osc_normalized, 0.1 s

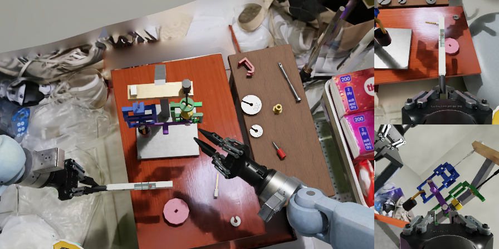R 421 -65 235, 70 71 -6, 49 -42 77, 26. L 348 194 154, -10 -47 -87, -99 8 7, 13. Camera 108 6 1352, 30 -4 -95, -13 -99 0

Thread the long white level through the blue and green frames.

[0.000, -0.014, -0.003, 0.032, 0.042, -0.015, 0.48, 0.027, 0.033, 0.035, -0.004, 0.009, -0.008, 1.00]
